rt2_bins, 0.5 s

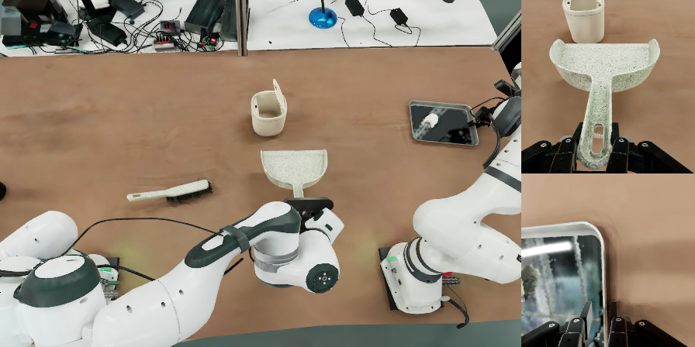R 546 -929 21, 6 43 -90, -13 -89 -43, 24. L 146 -153 201, 69 -3 -73, -2 -100 2, 28. Camera -173 -12 1133, 43 -3 -90, -4 -100 1

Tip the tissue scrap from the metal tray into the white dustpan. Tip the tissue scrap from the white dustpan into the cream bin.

0 128 128 128 128 128 128 255 104 78 112 129 123 104 254
